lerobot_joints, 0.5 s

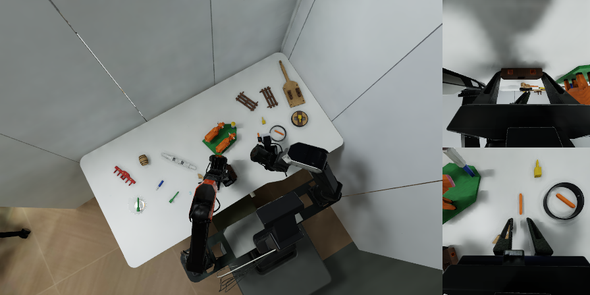R joints 39 118 -35 -24 -35 45, 327 -179 39, 62 -17 -76, -28 -96 -1, 24. L joints -39 128 -61 -2 -19 -135, 281 11 15, 3 -50 -86, 100 4 1, 74. Camera 119 148 1462, 20 -10 -98, -46 -89 0
{"right_j1.pos": 38.5, "right_j2.pos": 118.2, "right_j3.pos": -35.4, "right_j4.pos": -24.1, "right_j5.pos": -34.6, "right_j6.pos": 45.1, "right_grip.pos": 25, "left_j1.pos": -39.4, "left_j2.pos": 128.3, "left_j3.pos": -61.2, "left_j4.pos": -2.3, "left_j5.pos": -19.2, "left_j6.pos": -134.9, "left_grip.pos": 78}

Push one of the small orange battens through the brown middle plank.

{"right_j1.pos": 36.5, "right_j2.pos": 120.9, "right_j3.pos": -35.4, "right_j4.pos": -27.3, "right_j5.pos": -33.8, "right_j6.pos": 43.5, "right_grip.pos": 25, "left_j1.pos": -39.2, "left_j2.pos": 128.3, "left_j3.pos": -61.0, "left_j4.pos": -2.5, "left_j5.pos": -19.5, "left_j6.pos": -134.8, "left_grip.pos": 36}
